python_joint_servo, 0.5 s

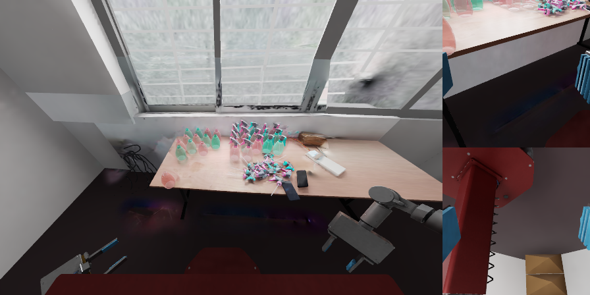R joints 136 -25 22 83 106 -89 -123, 145 -463 104, -42 43 -80, -72 -70 0, 74. L joints -14 -61 77 -105 21 -54 -29, 152 395 166, 76 -61 -24, -63 -78 -1, 74. Torso joints 194. Base. Head 0 41. Camera 58 1 768, 75 0 -66, 0 -100 0
right.servo_j([2.373, -0.437, 0.386, 1.451, 1.858, -1.547, -2.143])
right.gripper.move(0.074)
left.servo_j([-0.244, -1.059, 1.339, -1.837, 0.366, -0.949, -0.504])
left.gripper.move(0.074)
torso.move(0.194)
base.move(0.000, 0.000, 0.000)
head.move(0.000, 0.717)

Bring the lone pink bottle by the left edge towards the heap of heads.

base.move(0.025, -0.003, 0.013)
